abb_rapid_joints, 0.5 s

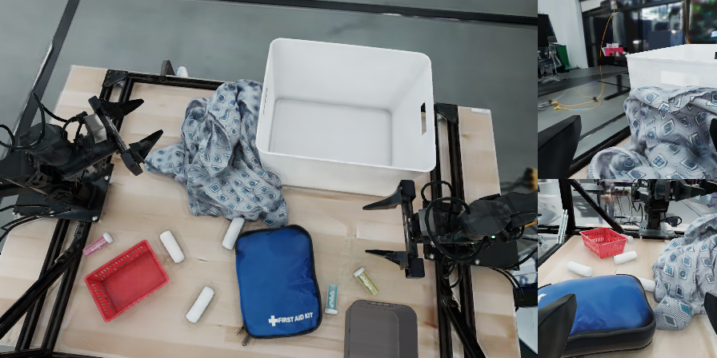R joints 27 14 5 -1 19 1, -48 -214 188, -8 98 -17, 100 9 4, 80. L joints 19 0 0 1 -23 4, 131 258 212, 64 -76 3, -76 -64 -7, 80. Camera -230 -25 873, 36 3 -93, 11 -99 2
T_ROB_R: MoveAbsJ [26.6,14.1,5.0,-1.4,19.2,1.2], vmax, fine, tool0;
T_ROB_R: g_MoveTo 79.8;
T_ROB_L: MoveAbsJ [19.5,0.3,0.2,1.5,-22.8,3.9], vmax, fine, tool0;
T_ROB_L: g_MoveTo 79.8;

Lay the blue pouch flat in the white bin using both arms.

T_ROB_R: MoveAbsJ [25.7,39.5,23.1,-15.2,13.6,3.2], vmax, fine, tool0;
